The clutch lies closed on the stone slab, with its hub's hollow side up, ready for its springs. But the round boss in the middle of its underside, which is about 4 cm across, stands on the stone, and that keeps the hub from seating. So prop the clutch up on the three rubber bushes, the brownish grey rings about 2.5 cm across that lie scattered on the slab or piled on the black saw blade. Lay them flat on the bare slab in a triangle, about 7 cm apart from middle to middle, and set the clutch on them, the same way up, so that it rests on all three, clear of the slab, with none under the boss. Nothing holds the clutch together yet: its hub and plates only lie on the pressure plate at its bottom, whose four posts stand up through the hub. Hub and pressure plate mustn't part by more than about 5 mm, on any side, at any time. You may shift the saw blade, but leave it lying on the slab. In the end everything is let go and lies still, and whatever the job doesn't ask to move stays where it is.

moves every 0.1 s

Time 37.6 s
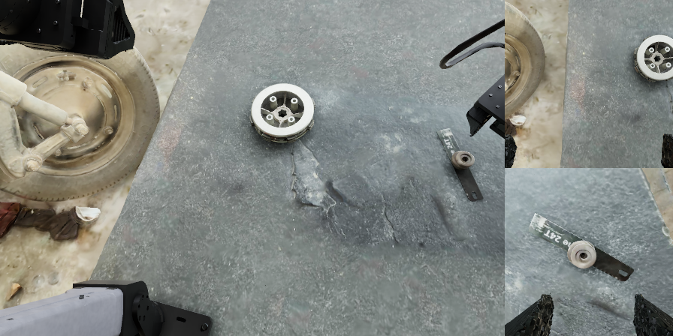C566 R569621312503600507564503424055 L447567324510589545598500478094

R497516502495510502500
R496517503495509502500
R496515503495508502500
R495512503496507502500
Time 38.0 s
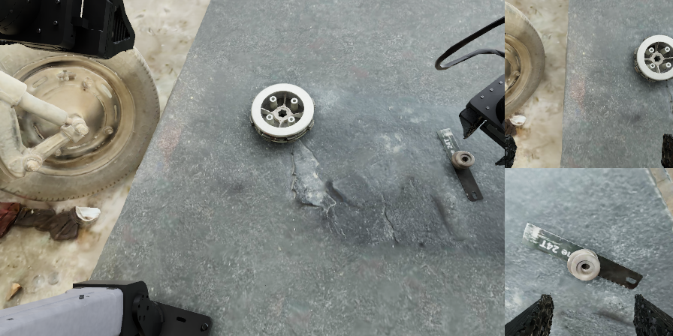C566 R569626314503600504559501419055 L447568324510589545598500478094

R495509503496506502500
R495507503497506502500
R495507504497505502500
R495507504497505502500
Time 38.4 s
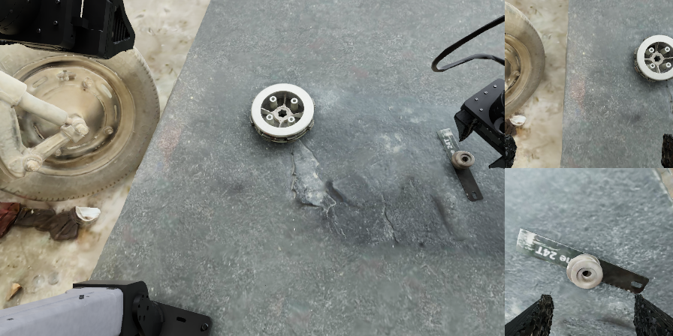C566 R569629314502600501555500417055 L447568324510589545598500478094

R495504504497504502500
R496501503498503502500
R496499502499502502500
R496498501
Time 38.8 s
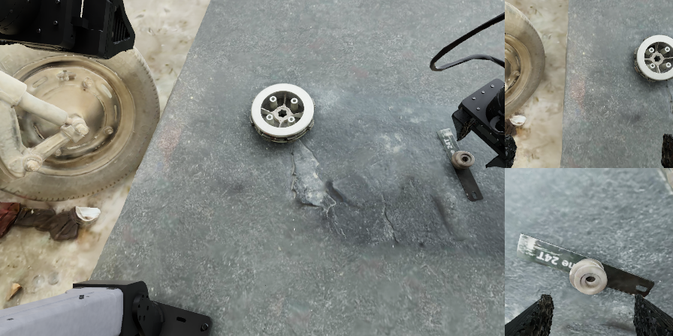C566 R569631315502600501554500416055 L447568324510589545598500478094

R496499500
R496499500
R496499499
R496500498
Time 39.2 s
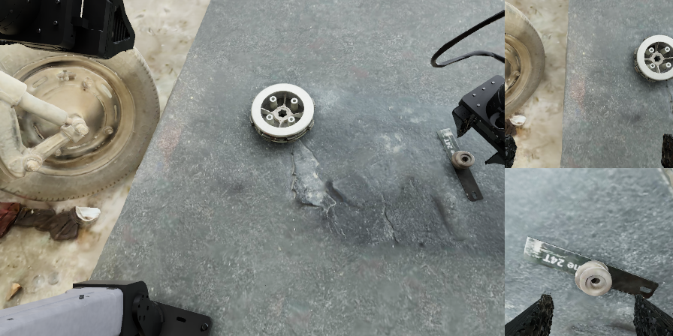C566 R569630316502600502553501415055 L447568324510589545598500478094

R497500495497500501500
R498501494497500500500
R499500495
R499500496
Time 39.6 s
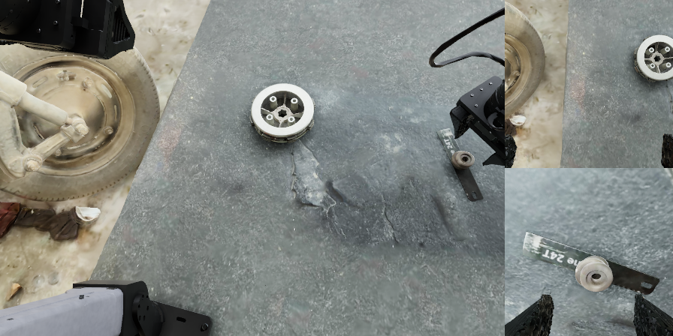C566 R568630316501600500553500415055 L447568324510589545598500478094

R500500497
hold
hold
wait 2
R503506500500505500500
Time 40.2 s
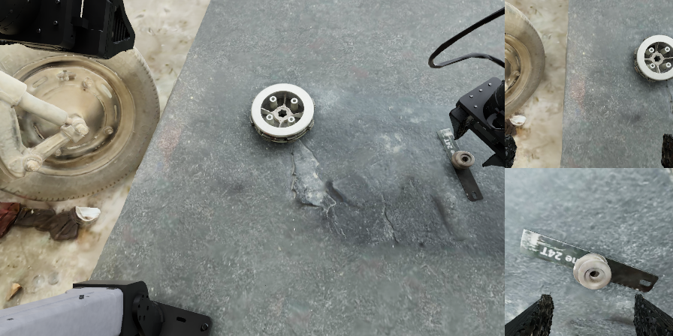C566 R567630315501600499552499415055 L447568324510589545598500478094

R505513500500511500500
R504518500500510500500
R503521501500507500500
R502521501500504500500
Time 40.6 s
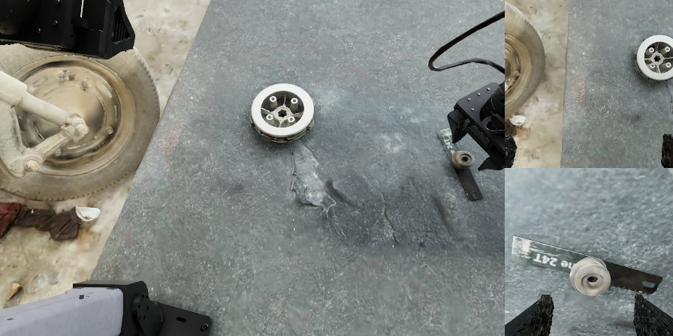C566 R567633315500600498547498412055 L447568324510589545598500478094

R503519503
R503516503
R502514502
R502511501
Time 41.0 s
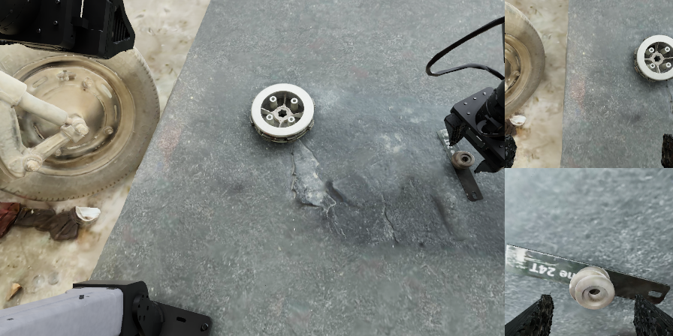C566 R567636315500600498546498411055 L447568324510589545598500478094

R502509501
R502508501502501500495
R502508501502501500495
R502508500501501500491
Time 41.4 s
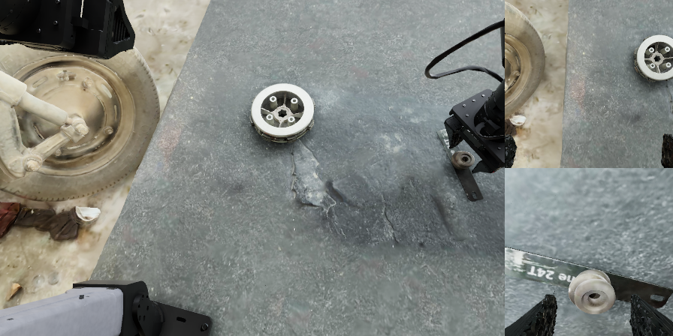C566 R567637315500600498546498411049 L447568324510589545598500478094

R502505501501501500491
R502503502501501500491
R502502501501501500491
R501502499500501500491
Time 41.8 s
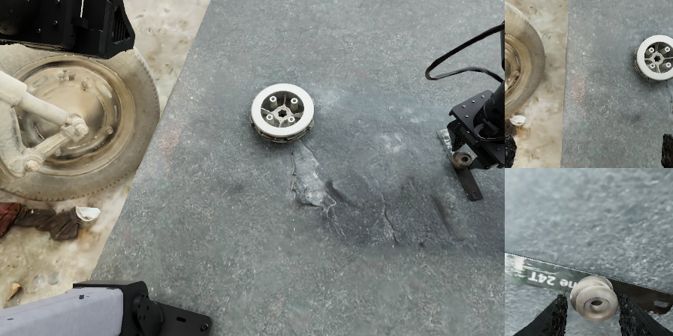C566 R568638315501600499545499411035 L447568324510589545598500478094

R500501499500500500491
R500500499500500500491
R500500500500500500491
R500500500500500500491
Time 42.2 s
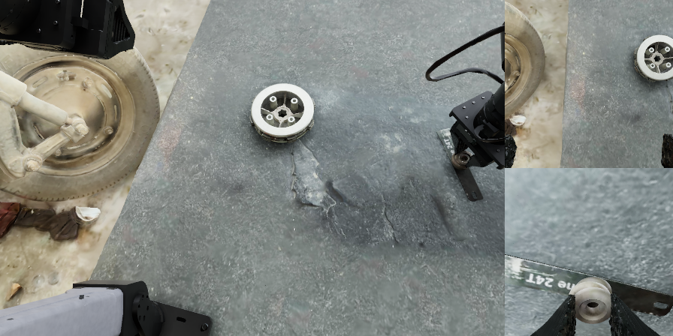C566 R568638315501600499545499411024 L447568324510589545598500478094

R500499500500500500491
R500499500500500500495
R500499500500500500495
R500492500500500500495
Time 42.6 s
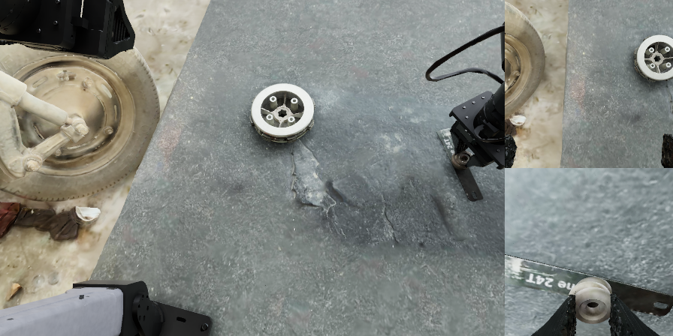C566 R568638315501600499545499411024 L447568324510589545598500478094

R500484500500500500506
R500473500
R500462500
R500465501
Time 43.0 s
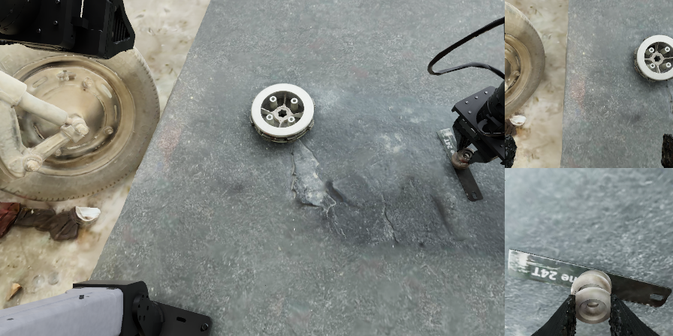C566 R568635316500600499545499411024 L447568324510589545598500478094

R500472499
R499479496
R500480497
R500480499
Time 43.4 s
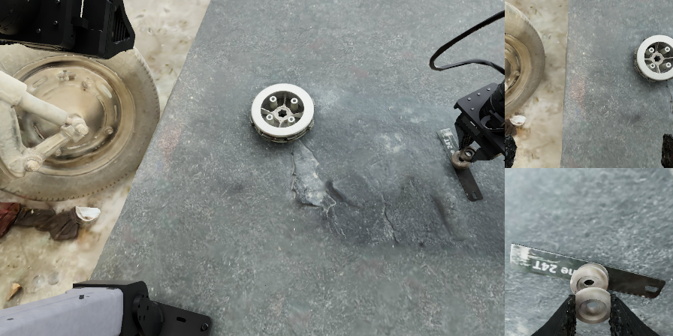C566 R568634315500600497545497411024 L447568324510589545598500478094

R500480500
R501482502
R501487502
R500494500
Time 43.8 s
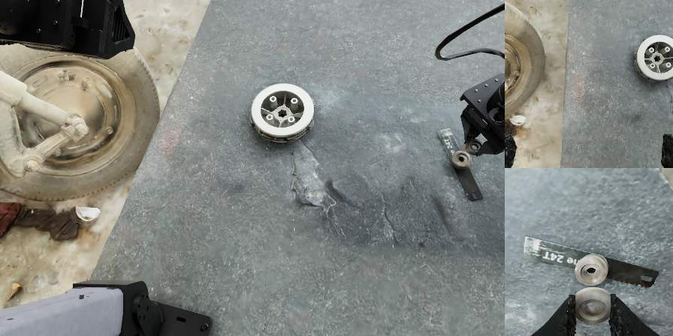C566 R568629316500600500545499411024 L447568324510589545598500478094

hold
hold
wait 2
R492505508500492500500
R483509516500484500500
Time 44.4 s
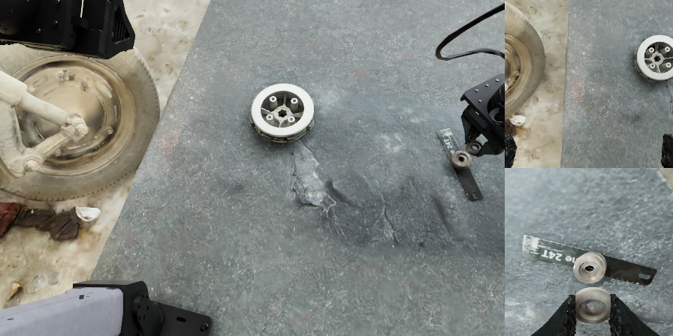C566 R568628316500600500546499411024 L447568324510589545598500478094

R476512523500477500500
R470518527499472500500
R470525525497471500500
R474526522497473500500
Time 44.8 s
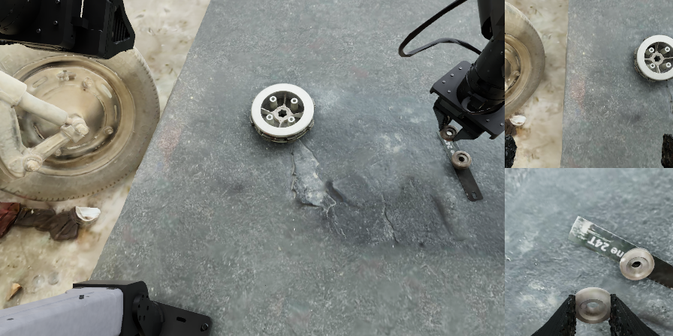C566 R559630323501600501565500424024 L447568324510589545598500478094

R482522517498478500500
R485521515498480500500
R487521514499482500500
R487523514499483500500
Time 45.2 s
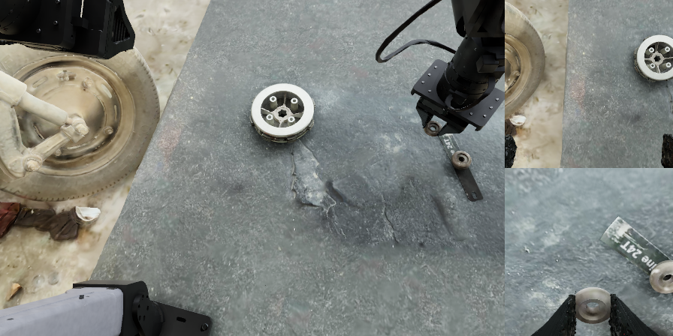C566 R555632326500600500576500435024 L447568324510589545598500478094

R488523512499485500500
R492522512500489500500
R494522512500491500500
R496523511501493500500
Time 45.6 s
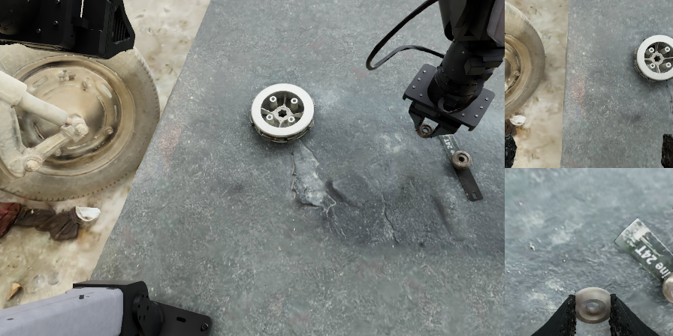C566 R554635327500600499580499441024 L447568324510589545598500478094

R495525510500493500500
R495524509500494500500
R495523507500494500500
R495521505500494500500
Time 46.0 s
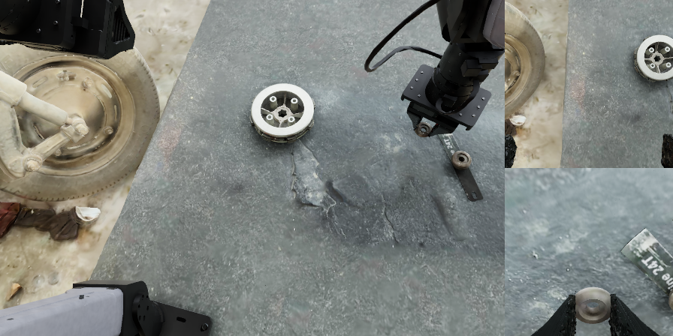C566 R554636328501600500581500442024 L447568324510589545598500478094

R496520504499495500500
R496520503499495500500
R495520502498495500500
R496518501498496500500
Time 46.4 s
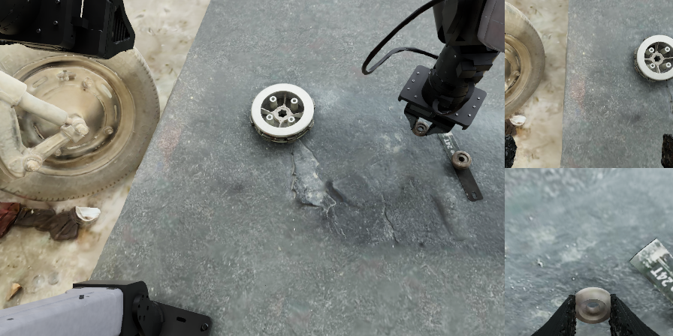C566 R553639330501600500583500444024 L447568324510589545598500478094

R497513499498497500500
R499506499
hold
hold
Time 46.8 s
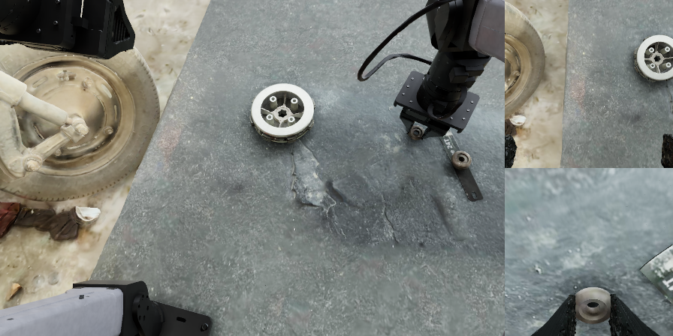C566 R553641330501600500584499446024 L447568324510589545598500478094

hold
hold
R500500499500501500518
R500499499500501500518
R500493499500501500511
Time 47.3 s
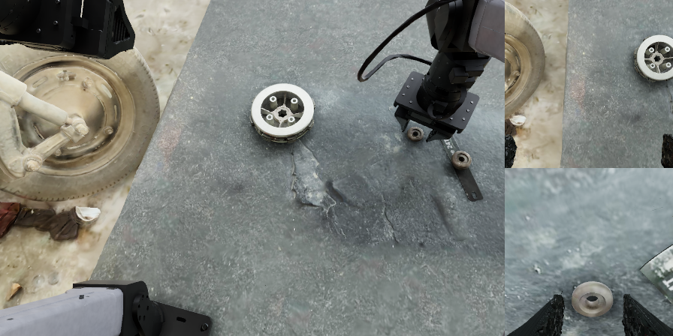C566 R553641329501600499584499446041 L447568324510589545598500478094

R500487499
R501473499
R501458498
R504456498
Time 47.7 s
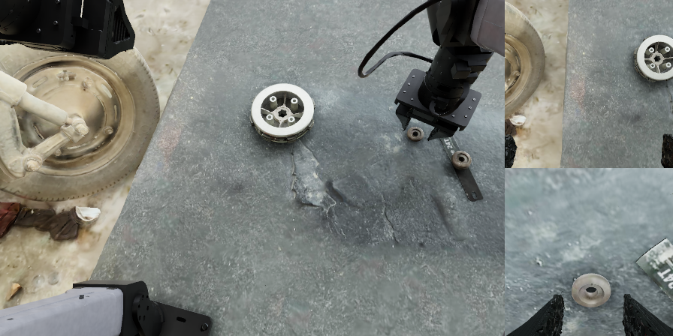C566 R553638329500600498584499446041 L447568324510589545598500478094

R506459495
R516466484501500500513
R523469477501500500513
R530474473502500500507
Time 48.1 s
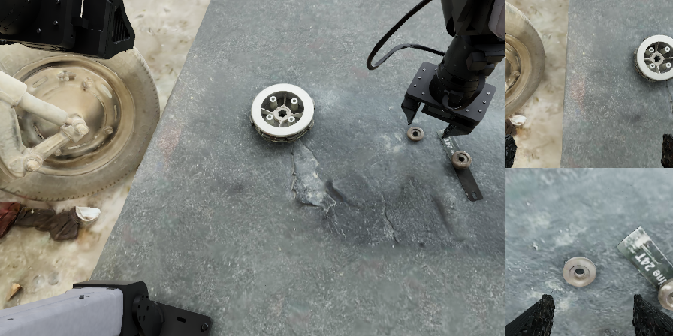C566 R556633326500600498584499446053 L447568324510589545598500478094

R529481472
R523486477
R518487484503499500500
R515486490504499499500
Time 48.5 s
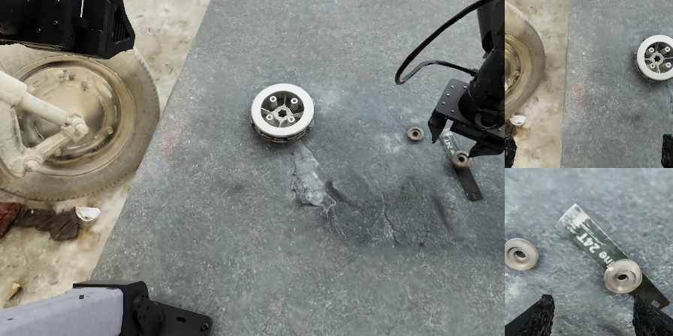C566 R562634318500600494584497446053 L447568324510589545598500478094

R514484494506499499500
R511484498506499499500
R511485498506500499500
R511487499506500499500
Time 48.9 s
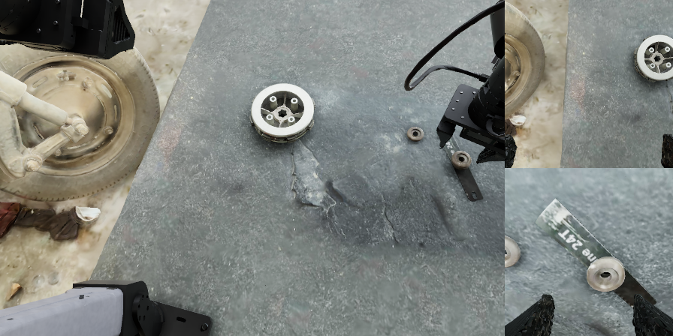C566 R565634316499600494585497447053 L447568324510589545598500478094

R510487499506500499500
R508488501506500499500
R506489503506500499500
R505488503506501499500
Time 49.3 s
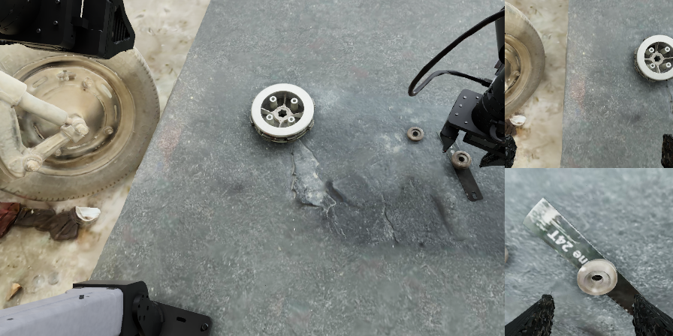C566 R566635315499600494585498447053 L447568324510589545598500478094

R504487503505501499500
R504486503505501499500
R505485503505501499500
R505485503505501499500
R504485503505501499500
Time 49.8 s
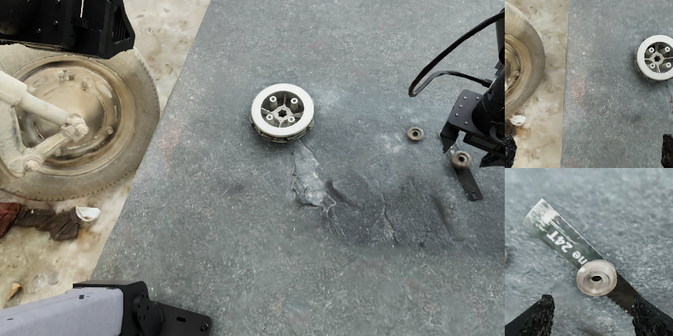C566 R566634315500600495585498447054 L447568324510589545598500478094

R504487503505501499500
R503491502504500499500
R502496501
hold
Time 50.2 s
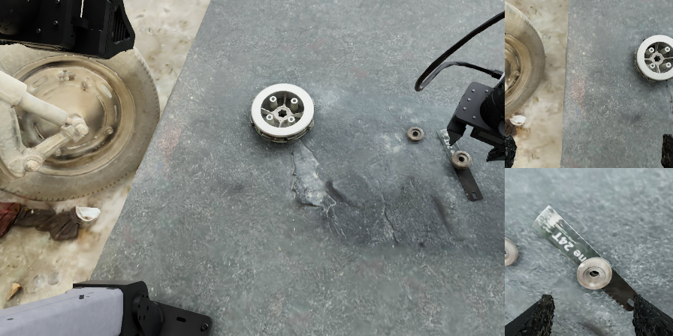C566 R567631316501600500585500447054 L447568324510589545598500478094

R500502499
R500502499
hold
hold
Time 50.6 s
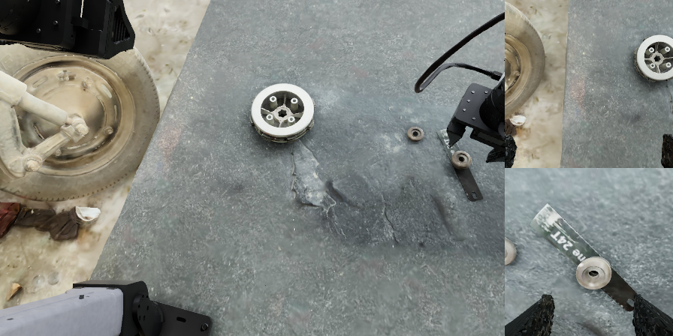C566 R567631316500600500585499447054 L447568324510589545598500478094

hold
R500507500
R500514500
R500518500
R500519501
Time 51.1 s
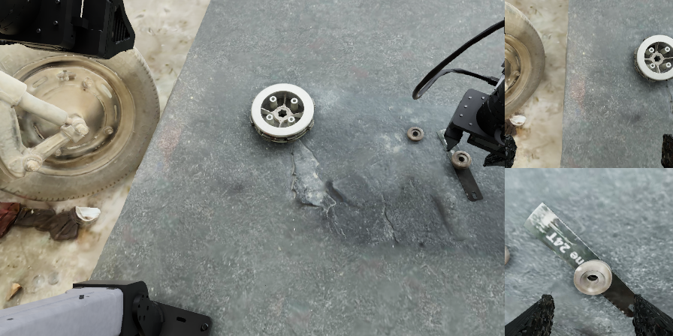C566 R567634315501600500585499447054 L447568324510589545598500478094

R500518503
R500518502
R500517502
R500516500
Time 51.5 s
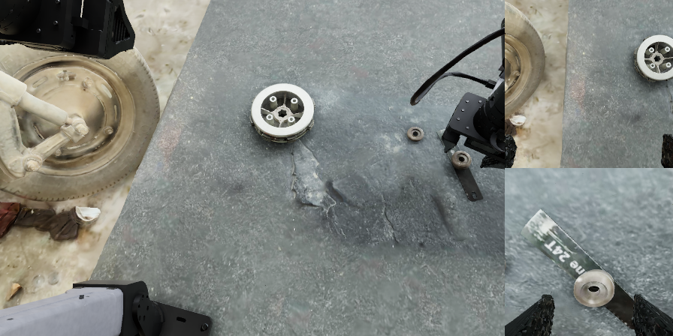C566 R567636316501600502585500447054 L447568324510589545598500478094

R500514500497500501500
R499514499496500501500
R499513498496501501495
R499513499496501501495
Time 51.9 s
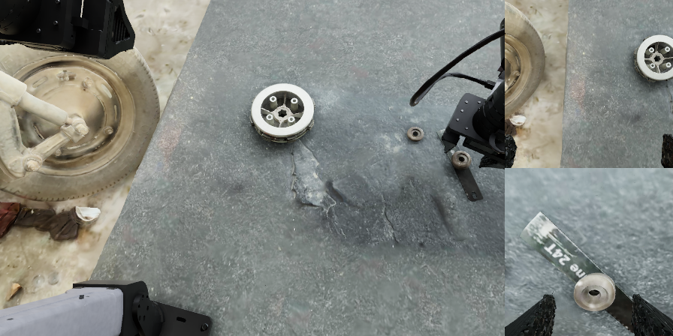C566 R567637316501600502585500447051 L447568324510589545598500478094

R499512499497501501491
R499512499497501501491
R499509499497501501491
R499505500498500500491
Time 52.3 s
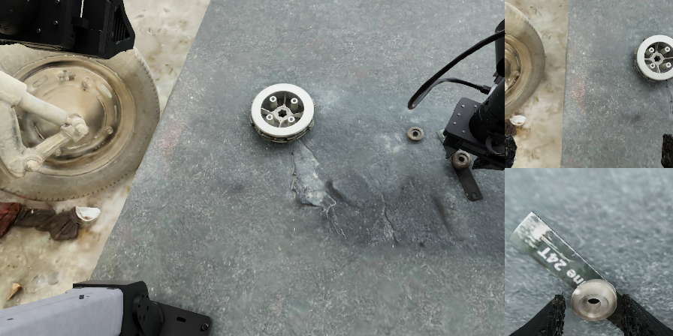C566 R567640315501600499585499447038 L447568324510589545598500478094

R500501501499500500491
R500499501500500500491
R500498501501500500491
R500498502501500500491
